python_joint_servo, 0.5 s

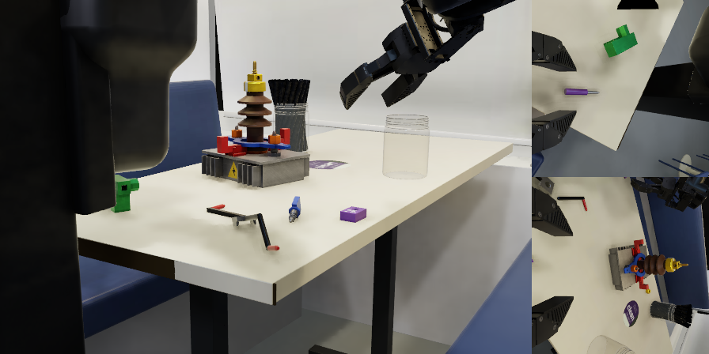R joints -86 -122 95 -141 -60 16 45, 312 -266 201, 36 70 -61, 89 -46 0, 84. L joints -61 82 -92 -110 19 -35 -82, 150 258 46, -58 -41 -71, -57 82 0, 57. Camera -680 -699 297, 83 53 -21, 54 -84 0
right.servo_j([-1.494, -2.135, 1.655, -2.454, -1.049, 0.278, 0.788])
right.gripper.move(0.084)
left.servo_j([-1.061, 1.437, -1.603, -1.917, 0.324, -0.604, -1.433])
left.gripper.move(0.057)

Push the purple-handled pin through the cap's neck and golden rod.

right.servo_j([-1.507, -2.056, 1.626, -2.473, -1.101, 0.336, 0.728])
left.servo_j([-1.053, 1.429, -1.609, -1.917, 0.310, -0.609, -1.428])
left.gripper.move(0.047)
